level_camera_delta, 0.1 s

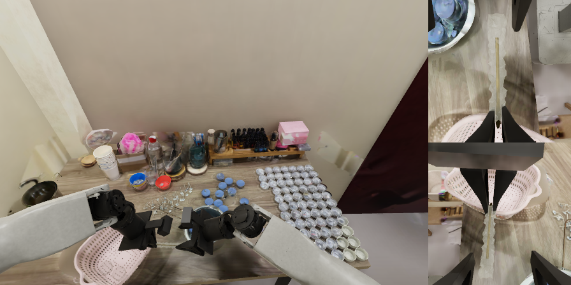R -106 600 291, -86 50 6, 4 -5 100, 54. L -191 622 280, 33 94 -2, -6 -1 -100, 6. Base. Camera 748, -1 64 76, 100 2 0

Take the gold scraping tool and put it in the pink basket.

R511510494502504504501 L471497505501503504494 B500500500
